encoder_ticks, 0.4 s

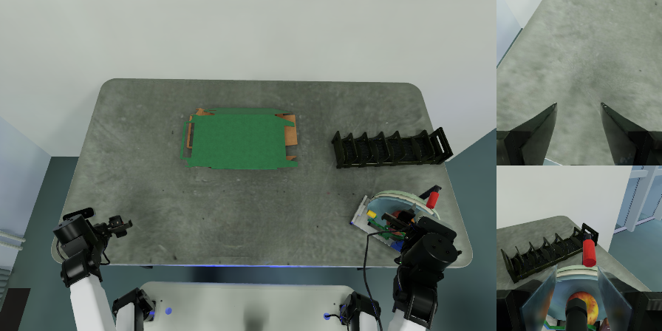R joints -21 34 47 -32 8 3, 231 -423 282, 80 -49 -35, -52 -86 2, 43. L joints 31 46 40 -43 7 8, 222 411 139, 59 22 -77, 35 -94 0, 48. Camera 15 13 959, 44 -1 -90, 2 -100 2
1803,2430,2579,1687,2143,2080,43,2402,2575,2502,1563,2131,2138,48

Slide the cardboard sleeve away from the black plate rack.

2036,2412,2596,1626,2353,2173,44,2402,2575,2502,1563,2131,2138,48
